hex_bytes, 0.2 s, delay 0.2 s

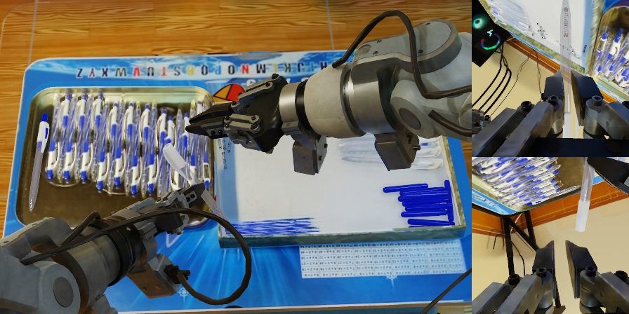R -46 740 486, -83 52 19, -31 -14 -94, 12. L -47 806 438, 49 53 69, -79 61 9, 9. Camera 916, 0 86 51, 100 0 0

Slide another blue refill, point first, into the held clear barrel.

91680D83D7D798A73DE2A800800800800800800FFF
